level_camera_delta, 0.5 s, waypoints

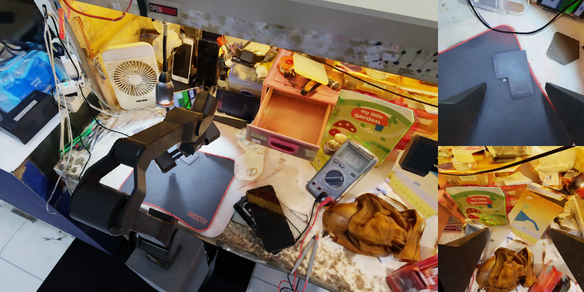R 417 440 274, 37 63 68, 88 -1 -47, 86. L -114 662 462, -25 89 39, 79 -4 61, 83. Camera 720, -2 81 58, 100 2 0

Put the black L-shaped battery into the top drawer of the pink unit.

R500500500 L488509511493483501501
